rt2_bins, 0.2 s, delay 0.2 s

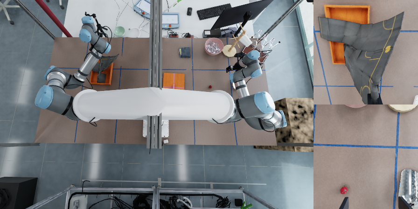R 465 -706 227, 2 9 -100, 5 -99 -9, 87. L 533 483 372, -37 1 -93, -1 -100 -1, 12. Camera -175 -30 1576, 23 1 -97, 1 -100 -1

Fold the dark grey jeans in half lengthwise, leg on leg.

0 128 128 128 128 128 128 1 128 128 128 128 128 128 255
